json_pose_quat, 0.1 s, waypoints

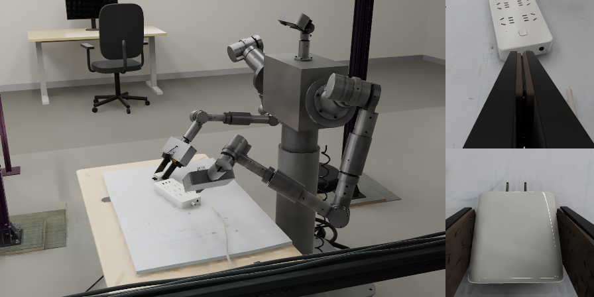R 418 -305 23, 68 22 -70, 31 -95 0, 47. L 376 71 115, 5 -79 -62, -100 -6 0, 0. Camera 850 1614 851, -32 -88 -34, -94 34 0
{"right": {"position": [0.418, -0.305, 0.023], "rotation": [0.060, -0.912, -0.143, -0.380], "gripper": 0.047}, "left": {"position": [0.376, 0.071, 0.115], "rotation": [0.299, 0.654, -0.618, 0.319], "gripper": 0.000}}

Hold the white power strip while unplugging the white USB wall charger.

{"right": {"position": [0.418, -0.305, 0.022], "rotation": [0.059, -0.915, -0.143, -0.373], "gripper": 0.002}, "left": {"position": [0.375, 0.068, 0.115], "rotation": [0.303, 0.653, -0.618, 0.317]}}
